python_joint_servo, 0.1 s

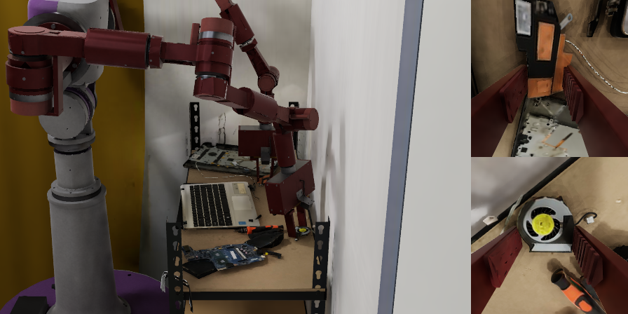R joints 1 86 -26 -60 89 62 94, 581 -161 18, 17 -5 -98, -56 -83 -6, 47. L joints 164 -100 -92 -70 1 -30 -99, 510 180 12, 0 0 -100, -100 2 0, 32. Camera 416 -1781 866, 0 93 -37, 100 0 0
right.servo_j([0.025, 1.508, -0.462, -1.040, 1.560, 1.075, 1.637])
right.gripper.move(0.047)
left.servo_j([2.861, -1.739, -1.608, -1.220, 0.009, -0.531, -1.733])
left.gripper.move(0.032)

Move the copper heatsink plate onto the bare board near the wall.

right.servo_j([0.029, 1.507, -0.466, -1.048, 1.552, 1.069, 1.650])
right.gripper.move(0.062)
left.servo_j([2.852, -1.738, -1.611, -1.226, 0.008, -0.534, -1.734])
left.gripper.move(0.028)
